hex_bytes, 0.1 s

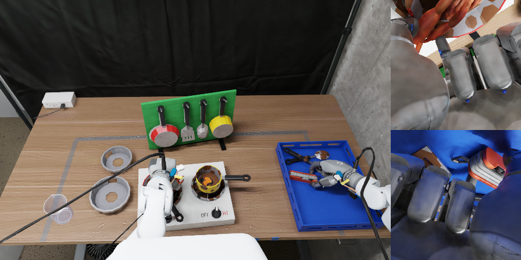R 463 996 618, -25 96 8, -24 2 -97, 40, tips -65 -138 233, -61 -188 234, -30 -144 134, -9 -147 130, 10 -154 122. L -76 907 550, -2 100 5, -36 -5 93, 25, tips -60 152 223, -61 189 225, -30 153 127, -9 155 123, 10 161 115. Camera 1013, 0 75 66, 100 0 0

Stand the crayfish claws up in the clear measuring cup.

8008008008008008008F1800800800800800800800800800800800800800800800804804802800800800D60800800800800800800800800800800800800800800800
